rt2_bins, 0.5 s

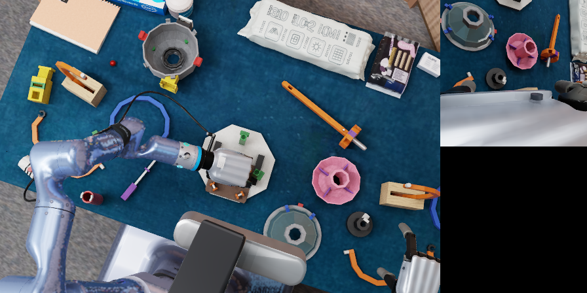R 308 -385 234, 39 51 -76, 89 2 46, 99, tips -22 47 137, -29 165 135, -29 84 76, -47 87 73, -63 88 64. L 354 3 50, -25 -3 -97, 4 -100 2, 41, tips 33 78 135, 38 138 133, 36 85 76, 53 87 71, 71 91 66. Camera 214 -22 1363, 16 6 -99, 35 -94 0

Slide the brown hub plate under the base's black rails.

0 128 128 128 128 128 128 0 128 128 128 128 128 128 128 128 128 128 128 128 128 128 128 85 126 126 132 129 128 129 128 128 128 128 128 128 128 128 128 128 128 128 128 128 128
